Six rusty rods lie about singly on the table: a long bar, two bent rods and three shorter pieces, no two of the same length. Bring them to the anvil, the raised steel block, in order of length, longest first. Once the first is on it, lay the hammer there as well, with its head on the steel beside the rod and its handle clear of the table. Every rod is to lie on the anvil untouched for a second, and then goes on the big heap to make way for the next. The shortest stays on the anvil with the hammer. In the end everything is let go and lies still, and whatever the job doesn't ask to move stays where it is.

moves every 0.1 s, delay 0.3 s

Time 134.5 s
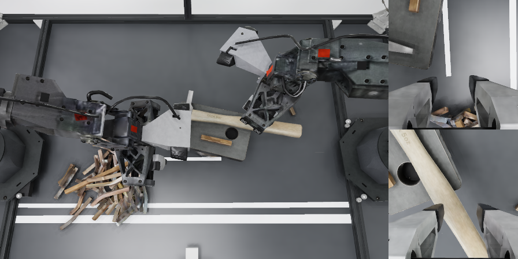C573 R537644302493600506564499577032 L490645278534594500494502400031

R532524516498518498500 L537494512499506499500
R530527515498518498500 L534494512499505499500
R528530514498517498500 L527494510499504499500
R526530513497516498500 L520495508499503499500
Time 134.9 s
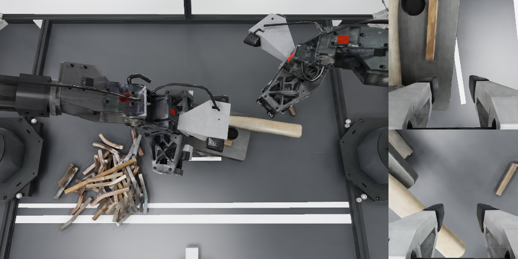C573 R549649308497600505579499561032 L504645282533594497485502401031

R520523507497511498500 L513493504
R517521506498510498500 L510493503
R515521504498509498500 L508493503500501498500
R514520504498508498500 L507493504
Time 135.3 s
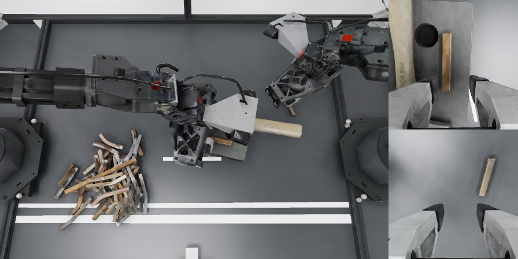C573 R557657314499600503589500545032 L512646284532594495480501402031

R511515502498505498500 L505493503
R511513501498505498500 L504493503499501499500
R510513500498505498500 L504492502
R511513501499505498500 L504492502
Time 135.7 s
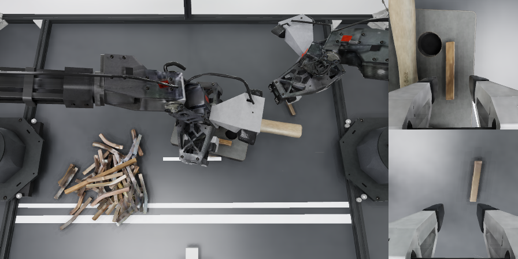C573 R560662316499600502593500537032 L514646285533594495479502402031

R509511500499503498500 L503492502
R509510500499503498500 L502493503
R510511500498503498500 L501492502
R509510500499503498500 L501493502
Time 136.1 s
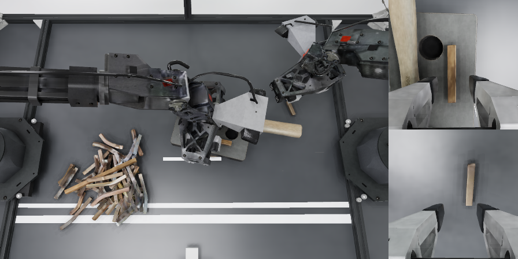C573 R561664316500600501595500533032 L515646285532595494478501402031

R509509499499503498500 L501493501
R508509498499502499500 L501492501
R507508498 L501493502
R506506498 L501493501
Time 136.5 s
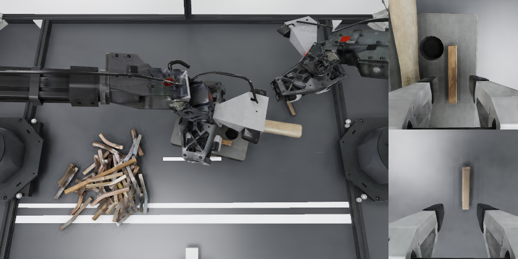C573 R562666317500600501596500530032 L515646285532595494478501402031

R506506498 L500494501
R506505497 L500495499
R506505497 L500495500
R504504498 L500495499
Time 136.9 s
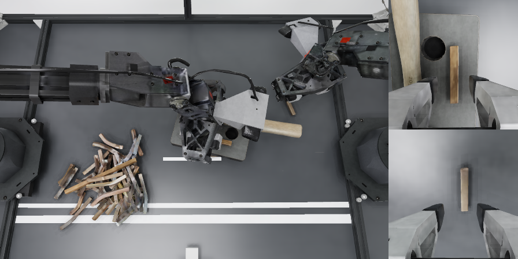C573 R563667317499600501596500529032 L515646286532594494479501402031

R503503499 L500498499
hold
hold
hold
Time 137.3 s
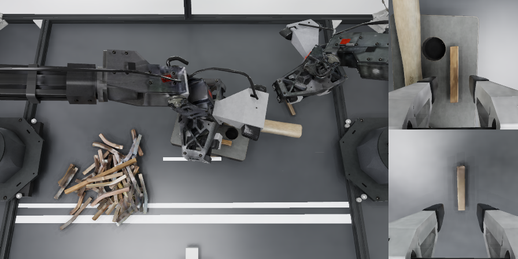C573 R564668317501600500596499528032 L515644286533594494479501402031

hold
R500508500 L499509500
R500516499 L499517500500499500500
R500523499 L498524501
R500524499 L497530500
R500521500 L497531500
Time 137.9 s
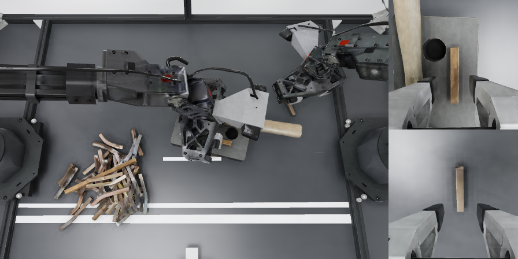C573 R564670317501600500596499528032 L515645286534594494479501402031

R500517500 L497531500500499503500
R501510500 L496525499500499504500
R501505500 L495520500500500503500
L496515500
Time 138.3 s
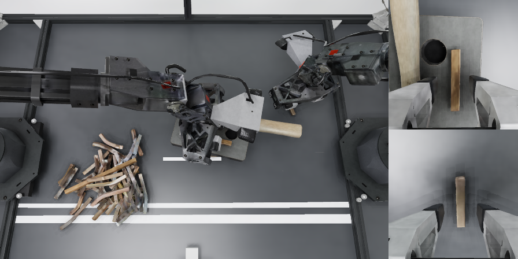C573 R564678316501600500596499529032 L516650286536593494480502402031

L496515499500500503500
L496513499500500503500
L496513499500500503500
R500500499500501499468 L497510500500500503469
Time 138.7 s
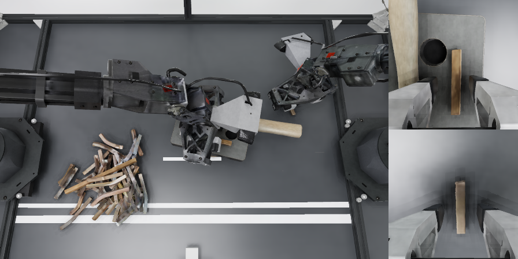C573 R564679317501600500596500529032 L516652286536593494480502402031

R500500500500501499468 L498507499500500502469
R500500499500500500482 L499503499500500501483
R499500500500500500492 L499502500500500500491
R499500500500500500492 L499502499499500501491
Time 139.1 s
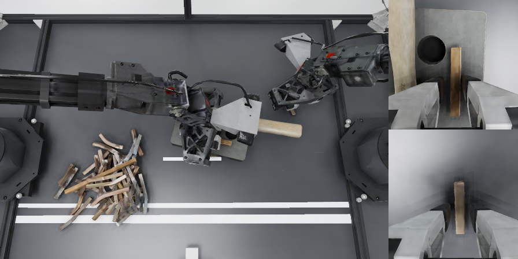C573 R564679317501600500596499528009 L515654286534594494480502402009

R499500500500500500492 L499502500500500501491
L499502500
L499502500
L499502500
hold
R500491499 L500493500
R500484500 L500484500
R496472500 L495473498
R493463501 L492463496500499498491
R488458498 L486463492500497496491
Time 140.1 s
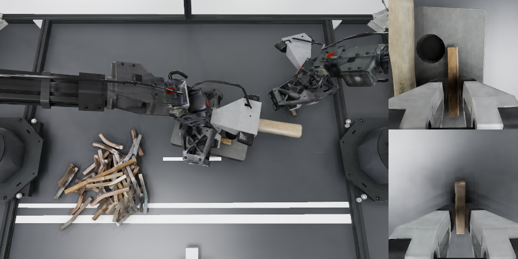C573 R565679316502600499596498528009 L514654286533594494480501402009

R484457495 L479471489500495496491
R483464495 L480480488501496496491
R482464494 L480486488501496496491
R481462493 L478490489501495497491
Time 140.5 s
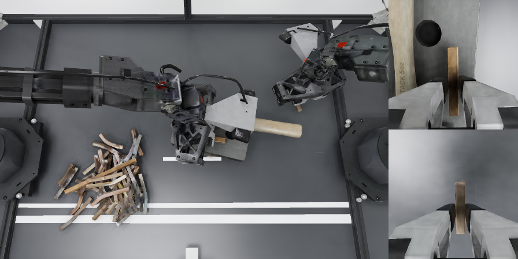C573 R564666315503600499596497527009 L508648284531595495484500401009

R480462494 L480491489501496496491
R480462493 L475494488501495497491
R480461493 L472495487501494497491
R485472495 L468497485500494497491
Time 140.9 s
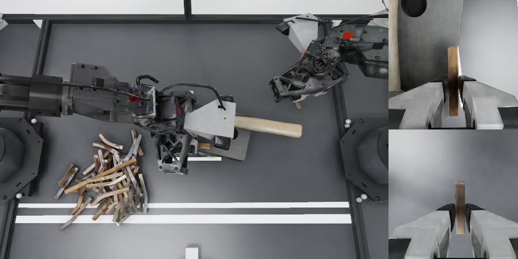C573 R559657312504600499596497527009 L501648281531595497489500401009

R490483499 L467497484501494497491
R494490501 L467499484501494497491
R495492502 L467501484501494497491
R495493502 L467503486501494497491
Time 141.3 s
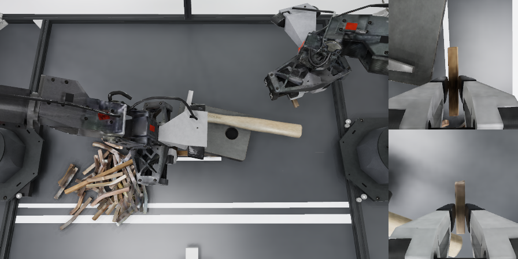C573 R555648310504600499596497528009 L489649276532595500499500400009

R495493501 L467503485501494498491
R497495501 L466504485501495498491
R498496501 L467505485500495498491
R499498500 L467506485500495498491
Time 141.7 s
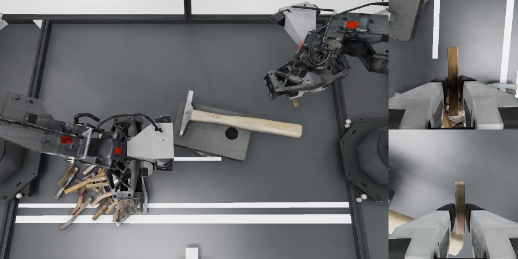C573 R554647310503600500596498528009 L476651271533595503509500400009

L469507487501495499491
L480503491501497498491
L483503492501498499491
L484503494501497499491
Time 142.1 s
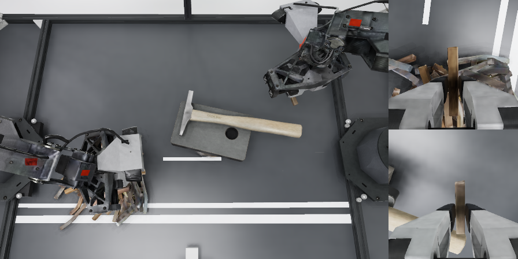C573 R553646310501600500596499528009 L464654266533594505518500402009

L485503494
L488502494501499499491
L490502496
L491502497501499500491
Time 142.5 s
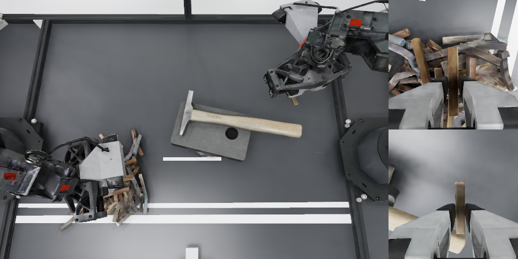C573 R554646310501600500596499528009 L458656263533594507522500402009

L494501497
L495501497
L494502497501500499491
L495501498
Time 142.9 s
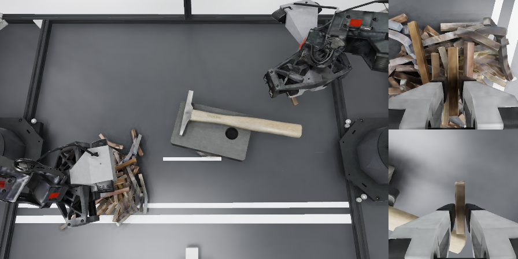C573 R553646310501600500596499528009 L455656262533594508524500403009

L496501498
L497501498500500500491
L498501499
hold
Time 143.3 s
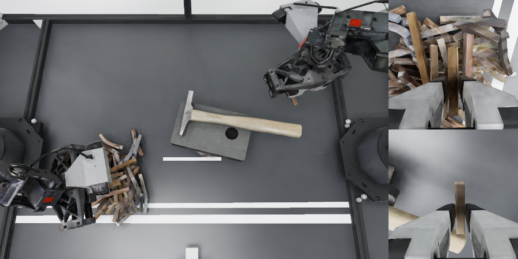C573 R553646310501600500596499528009 L453657261533594508525500403009

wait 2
L499503500
L500506500
L500505500
L500507500
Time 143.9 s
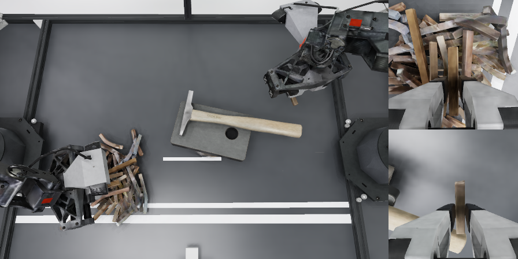C573 R553646310501600500596499528009 L453657261533594508526500403009

L500509500
L500508500
L501508499
L500509500
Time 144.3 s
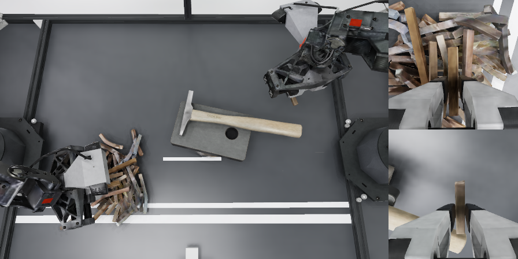C573 R553646310501600500596499528009 L453659261533594508526499403010

L500507500
L499508500
L499509500
L499509501
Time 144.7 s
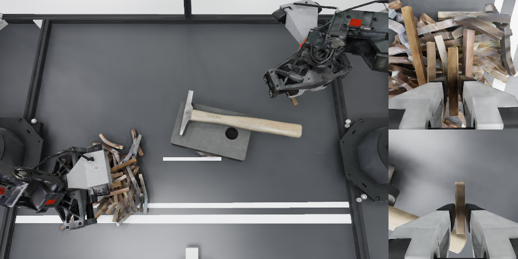C573 R553646310501600500596499528009 L453661261533594508526499403010

L499509501
L500500500500500500491
L500500500
hold
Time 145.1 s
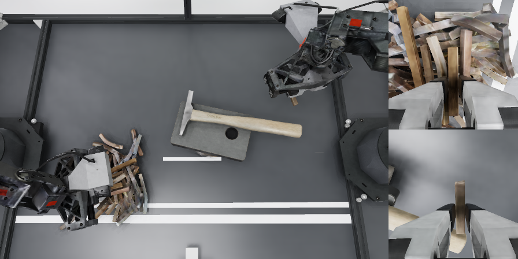C573 R553646310501600500596499528009 L453662260535594507525498403010

hold
hold
R492500496500493500492 L500501501500500500514
R484499491500487500492 L500501501500500500511
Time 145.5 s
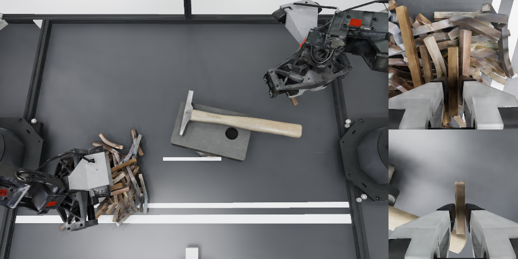C573 R553646310501600500596499528009 L453662260535594507525498403010

R477499486500481500492 L500501501500500500508
R473499483499478499492
R471499482499477499492 L500494501
R472499482499477499492 L500487500
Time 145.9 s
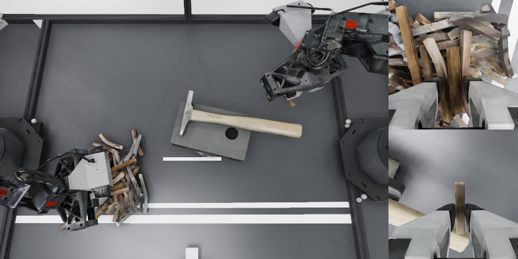C573 R549645308501600501592499539009 L453662260535594507525498403019

R472499482500478500492 L499477500
R472499483500478500492 L499470499
R471500483500477500492 L493465498500500499500
R471500483499477500492 L488462498
